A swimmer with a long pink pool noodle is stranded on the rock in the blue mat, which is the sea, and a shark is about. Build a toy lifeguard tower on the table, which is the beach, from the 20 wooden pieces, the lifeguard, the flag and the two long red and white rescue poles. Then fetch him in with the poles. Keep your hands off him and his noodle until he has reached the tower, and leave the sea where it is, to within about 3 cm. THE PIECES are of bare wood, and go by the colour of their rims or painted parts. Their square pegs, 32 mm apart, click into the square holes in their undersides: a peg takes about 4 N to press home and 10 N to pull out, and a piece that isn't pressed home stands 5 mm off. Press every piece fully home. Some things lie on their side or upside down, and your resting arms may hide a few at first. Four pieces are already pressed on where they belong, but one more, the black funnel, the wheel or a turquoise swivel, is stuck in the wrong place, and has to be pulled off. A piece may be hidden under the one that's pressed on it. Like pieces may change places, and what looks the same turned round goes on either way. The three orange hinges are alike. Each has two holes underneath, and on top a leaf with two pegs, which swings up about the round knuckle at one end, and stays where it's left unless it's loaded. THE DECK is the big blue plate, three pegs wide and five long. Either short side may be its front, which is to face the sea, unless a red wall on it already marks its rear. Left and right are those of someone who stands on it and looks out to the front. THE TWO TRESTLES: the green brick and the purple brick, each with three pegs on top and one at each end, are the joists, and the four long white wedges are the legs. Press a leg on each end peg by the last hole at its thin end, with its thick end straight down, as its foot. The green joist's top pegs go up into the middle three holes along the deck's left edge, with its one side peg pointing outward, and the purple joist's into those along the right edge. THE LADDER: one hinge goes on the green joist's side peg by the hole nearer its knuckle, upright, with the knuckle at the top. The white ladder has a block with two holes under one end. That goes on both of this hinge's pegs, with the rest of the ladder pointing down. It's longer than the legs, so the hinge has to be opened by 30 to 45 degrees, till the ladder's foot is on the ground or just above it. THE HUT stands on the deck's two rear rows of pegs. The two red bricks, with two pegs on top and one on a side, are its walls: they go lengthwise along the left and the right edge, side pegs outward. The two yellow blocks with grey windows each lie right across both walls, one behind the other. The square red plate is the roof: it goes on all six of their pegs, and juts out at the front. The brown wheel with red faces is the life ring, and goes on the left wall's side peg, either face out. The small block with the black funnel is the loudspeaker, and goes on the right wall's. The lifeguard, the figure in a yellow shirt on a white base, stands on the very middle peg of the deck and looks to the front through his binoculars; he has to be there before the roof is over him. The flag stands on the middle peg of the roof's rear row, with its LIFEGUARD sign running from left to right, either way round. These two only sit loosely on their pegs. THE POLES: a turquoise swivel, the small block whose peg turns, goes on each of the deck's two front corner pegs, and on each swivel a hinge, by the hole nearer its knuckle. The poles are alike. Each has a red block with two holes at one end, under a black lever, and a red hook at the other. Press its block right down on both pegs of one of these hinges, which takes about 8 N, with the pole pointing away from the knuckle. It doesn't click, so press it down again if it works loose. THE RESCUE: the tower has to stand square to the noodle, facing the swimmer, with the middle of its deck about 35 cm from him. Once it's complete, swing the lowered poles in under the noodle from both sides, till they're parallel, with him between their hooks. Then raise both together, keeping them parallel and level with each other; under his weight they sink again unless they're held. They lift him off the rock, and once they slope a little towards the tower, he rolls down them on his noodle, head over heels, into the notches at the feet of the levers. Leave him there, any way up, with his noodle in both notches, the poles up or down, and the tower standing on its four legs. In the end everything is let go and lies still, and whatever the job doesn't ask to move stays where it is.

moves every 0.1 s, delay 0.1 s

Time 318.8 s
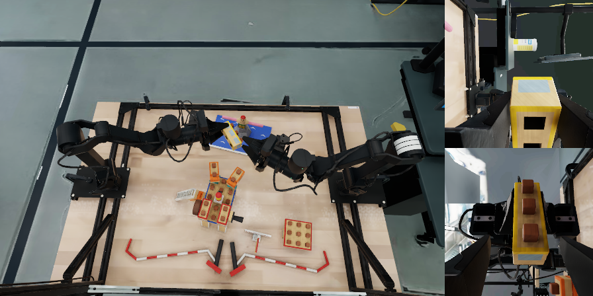C565 R518699347415500552500600500054 L504700363598496519496400502031

hold
hold
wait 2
R493500503
R486501506500501500500
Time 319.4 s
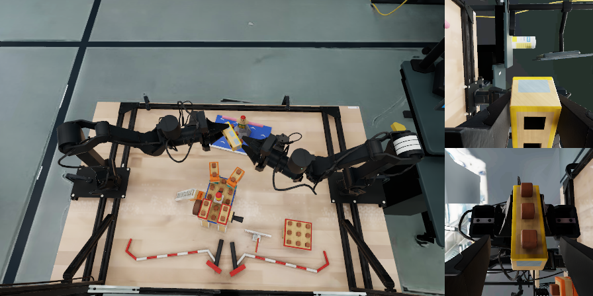C565 R517699348415500553500600500054 L505700362598495518495400502031

R483500509
R484500508
R488499506
R491500506
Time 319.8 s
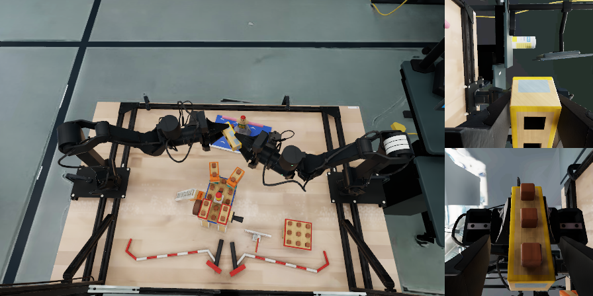C565 R511699351415500553500600500054 L505700362598495518495400502031

R493500505
R494500504
R495500503
R496500503
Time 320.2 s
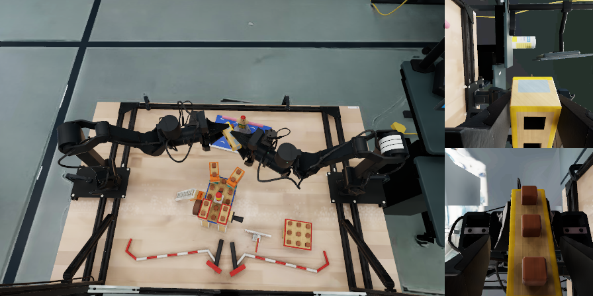C565 R509699352415500553500600500054 L505700362598495518495400502031

R497500502
R497500502
R496500502
R495500503
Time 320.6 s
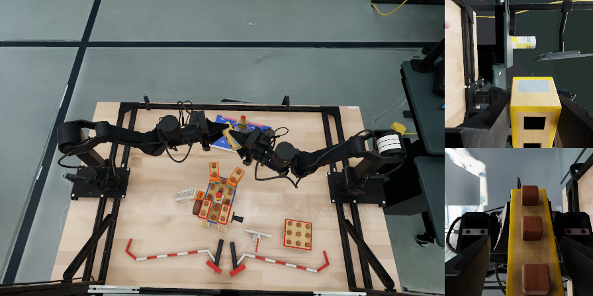C565 R507699353415500553500600500054 L505700362598495518495400502031

R497500502
R499500501500501499460
R500500500500500500460
R500500500500500500460
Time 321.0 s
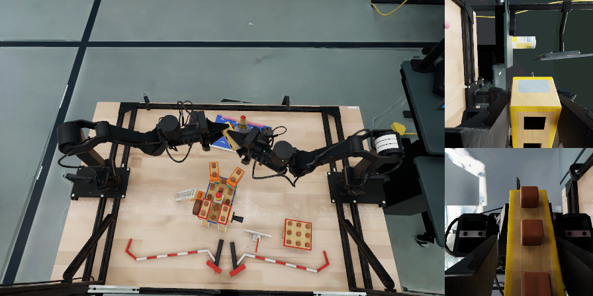C565 R506700354415501553501600500037 L505700362598495518495400502031

R500499500500500500470
R500500500500500500470
R500500501500500500470
hold
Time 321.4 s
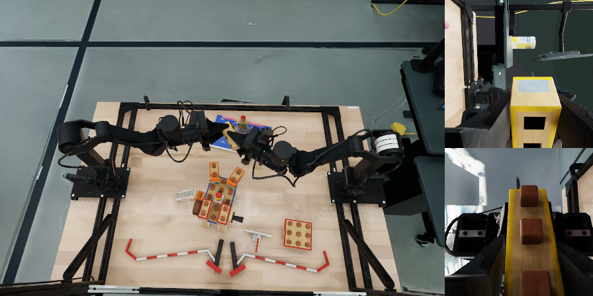C565 R506699354415501553501600500031 L505700362598495518495400502031

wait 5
L500500500500500500514
L500500500500500500512
L500500500500499500510
hold
hold
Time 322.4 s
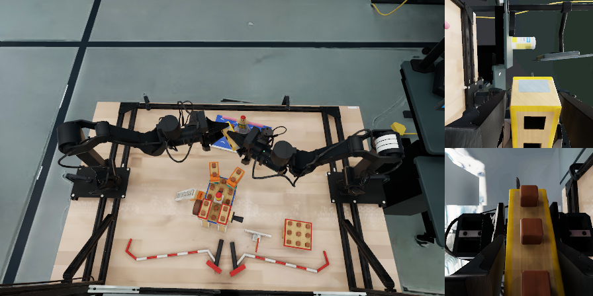C565 R506699354415501553501600500031 L505700362598495519495400502042

hold
L494501499
L488501498
L486501497
